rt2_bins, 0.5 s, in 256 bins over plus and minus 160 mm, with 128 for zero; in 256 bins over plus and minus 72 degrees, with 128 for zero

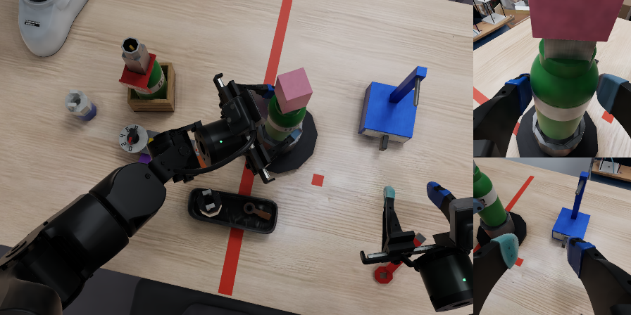R 245 -188 211, 83 30 -47, 33 -94 0, 47. L 340 -21 144, 58 -76 -30, -80 -60 -1, 54. Camera 128 11 821, 19 4 -98, 19 -98 0

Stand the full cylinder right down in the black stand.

0 128 128 128 128 128 128 125 128 128 122 128 128 128 220
